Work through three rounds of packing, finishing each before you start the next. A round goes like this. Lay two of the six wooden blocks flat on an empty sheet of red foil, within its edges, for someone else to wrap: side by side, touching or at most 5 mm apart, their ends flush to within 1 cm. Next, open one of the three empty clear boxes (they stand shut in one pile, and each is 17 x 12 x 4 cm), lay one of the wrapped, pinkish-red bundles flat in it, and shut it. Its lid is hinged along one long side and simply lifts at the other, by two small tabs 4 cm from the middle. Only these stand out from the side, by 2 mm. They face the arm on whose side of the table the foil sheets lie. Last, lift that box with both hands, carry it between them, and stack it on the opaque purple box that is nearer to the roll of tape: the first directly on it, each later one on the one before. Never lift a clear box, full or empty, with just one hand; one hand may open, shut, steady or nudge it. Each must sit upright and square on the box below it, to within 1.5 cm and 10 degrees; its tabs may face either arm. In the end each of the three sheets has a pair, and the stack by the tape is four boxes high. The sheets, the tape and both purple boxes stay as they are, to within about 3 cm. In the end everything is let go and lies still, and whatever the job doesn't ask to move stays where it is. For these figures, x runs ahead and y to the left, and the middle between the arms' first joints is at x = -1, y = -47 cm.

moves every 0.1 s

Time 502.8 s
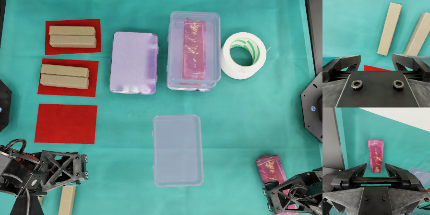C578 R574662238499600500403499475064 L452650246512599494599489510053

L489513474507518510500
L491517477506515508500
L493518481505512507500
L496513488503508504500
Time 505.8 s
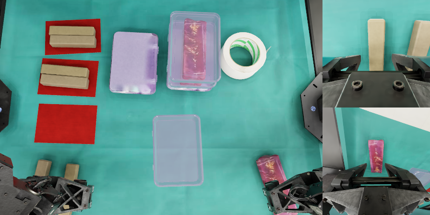C578 R574662238499600500403499475064 L448669237501600501599499490053

L499511500500500501462
L499505500500500500462
L500501501499500500475
L500501501500500500490
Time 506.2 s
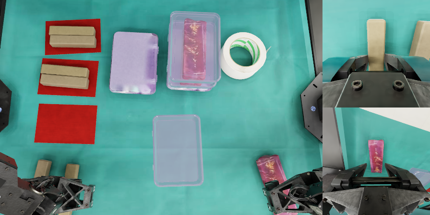C578 R574662238499600500403499475064 L448671237501600501599499490025

L500500500500500500490
L500500500499500500490
L499485503
L499469505
L499461512500493499490
L501461517499486499490
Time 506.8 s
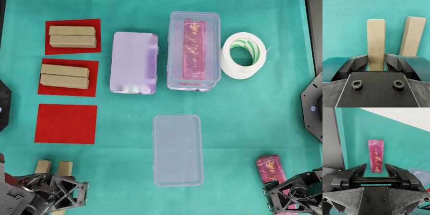C578 R574662238499600500403499475064 L446663240499600502600501493025

L504473519499480498490
L503484521499477498490
L500493521500476499490
L499495521500476499490
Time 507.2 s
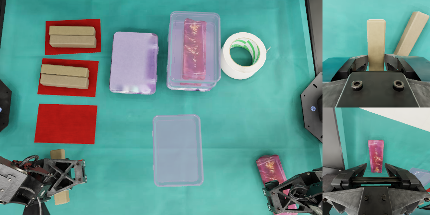C578 R574662238499600500403499475064 L446659246499600501598500520025

L500496521500477499490
L500496521500477499490
L500496521500477499490
L500496520500477498490
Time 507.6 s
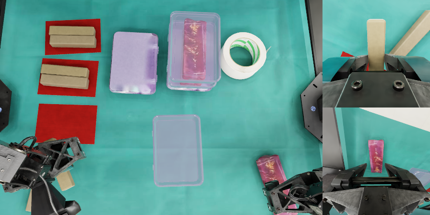C578 R574662238499600500403499475064 L445658253499600501588501547025

L500497521500476498490
L500497520500477499490
L501497521500477499490
L500497520500477499490
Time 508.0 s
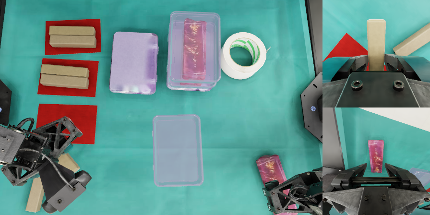C578 R574662238499600500403499475064 L444658259499600501572500570025

L499497521500476499490
L500497520500476499490
L500497520500477499490
L499497519500477499490
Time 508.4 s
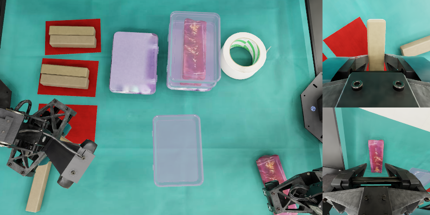C578 R574662238499600500403499475064 L444658265498600501549500587025

L499497519501477499490
L499498520501476499490
L499499520501477499490
L499502521500477499490
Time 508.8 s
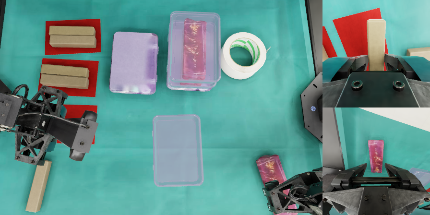C578 R574662238499600500403499475064 L443658271498600501523500597025

L499510519500481499490
L499516517500486499490
L499518513501490500490
L500516511501492500490
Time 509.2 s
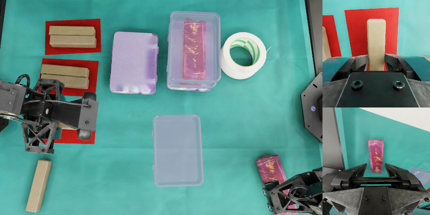C578 R574662238499600500403499475064 L443663276499600500507500600025

L500515508501495500490
L500513506
L500511504
L500510504
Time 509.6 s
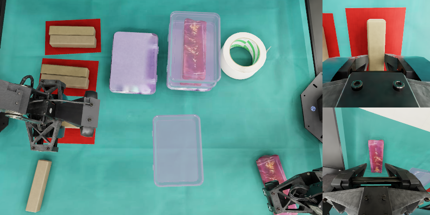C578 R574662238499600500403499475064 L443667276500600500505500600025

L500510504
L500509504
L499508504
L500505504
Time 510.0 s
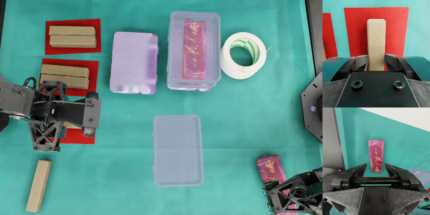C578 R574662238499600500403499475064 L443670277500600500504500600025

L500503504
L500501503
L499501503
L499501503
L500501503
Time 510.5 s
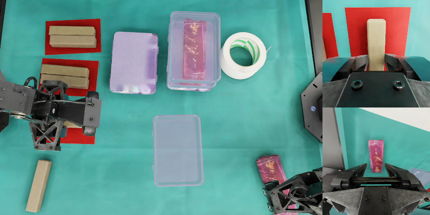C578 R574662238499600500403499475064 L443670277500600501504499600025

hold
hold
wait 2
L500500500500500500514
L500500500500500501512
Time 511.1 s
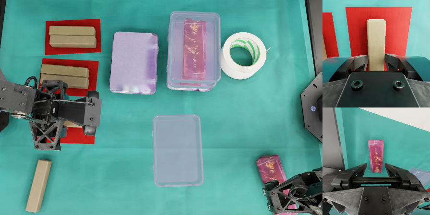C578 R574662238499600500403499475064 L443670278499600501504499600032

L501499500500500500508
hold
L502499499
hold
L501485500
L502470500
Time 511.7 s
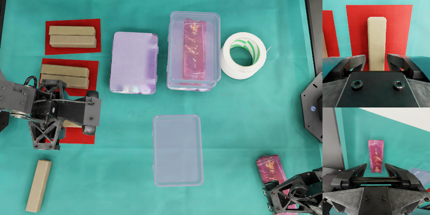C578 R574662238499600500403499475064 L442668278498600501504499600036

L502458495499505499508
L501455491499511498508
L499467486499517499506
L497480482500521499500
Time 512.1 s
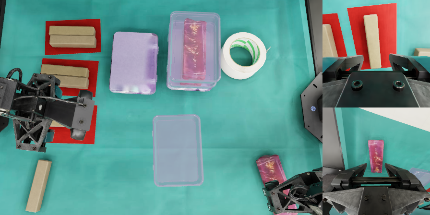C578 R574662238499600500403499475064 L441656275498600501516500599044

L497491480500523499500
L497494480500523499500
L497495480499523499500
L497495480499523499500
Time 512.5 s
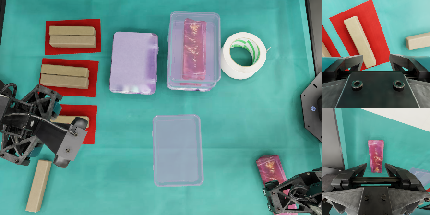C578 R574662238499600500403499475064 L439655270498600501541500591044

L498495480499524498500
L498495480499523498500
L497496479499523498500
L497496479499523499500
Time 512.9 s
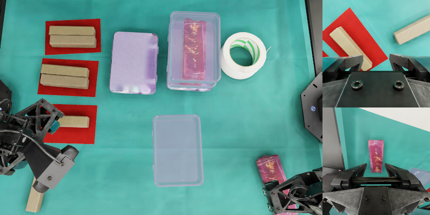C578 R574662238499600500403499475064 L437655264498600502564500577044

L497496479500523499500
L497495479499523499500
L496496479499524499500
L496497480499523499500
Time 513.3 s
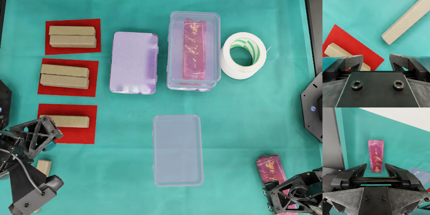C578 R574662238499600500403499475064 L435654258499600501582500557044

L496497479500523499500
L496497479500523500500
L495498479500523500500
L495498479499523500500
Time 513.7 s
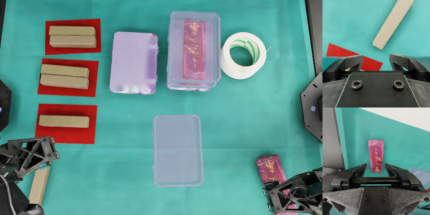C578 R574662238499600500403499475064 L433653252500600502594500533044

L495497479499523500500
L496497478499523500500
L495497478500523500505
L495497477499523500505
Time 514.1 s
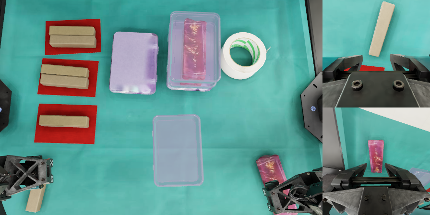C578 R574662238499600500403499475064 L432653246500600501600500506047

L495505479499522499500
L495512481499519500500
L497512485500514500500
L497512491500508500500
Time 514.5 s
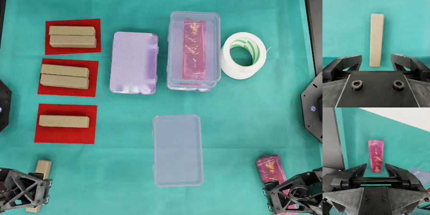C578 R574662238499600500403499475064 L431656241501600501599500487049

L498511494500505500500
L498512497499503500500
L497512499
L496511499
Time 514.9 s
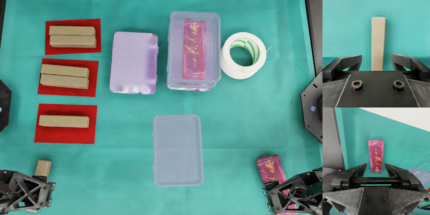C578 R574662238499600500403499475064 L431659240502600500599498485049

L496510499
L496510499
L496508499
L495506500
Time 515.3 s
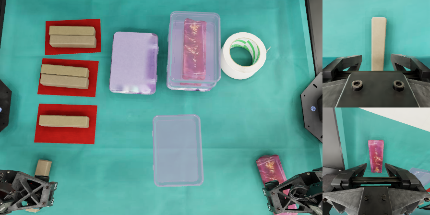C578 R574662238499600500403499475064 L431662240502600500599498485049

L495504500
L496503499
L495502499
L495502499
